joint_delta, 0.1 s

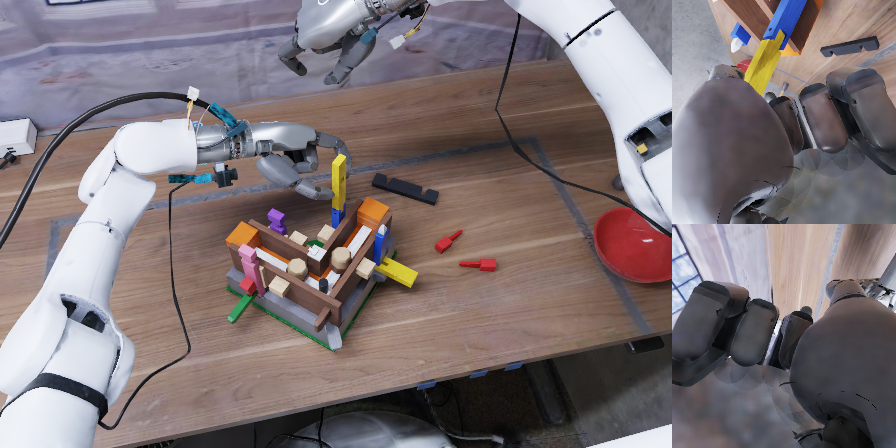R joints 13 -30 -43 -69 -32 51 47, 656 -17 366, 29 7 -95, -51 -83 -22, 25, tips -31 -140 247, -30 -176 249, -8 -135 151, 11 -139 143, 32 -146 135. L joints 1 23 51 -42 -12 -46 -58, 554 -24 234, -54 -58 -61, 74 -67 -2, 34, tips -23 146 241, -22 188 241, 0 141 147, 18 144 139, 35 150 128. Camera 48 86 883, 55 -12 -83, -21 -98 0

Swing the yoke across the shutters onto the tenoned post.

R500500500500500500500499t500500500i500500500m500500500 L505502502495505501506499t500500500i500501500r500500500
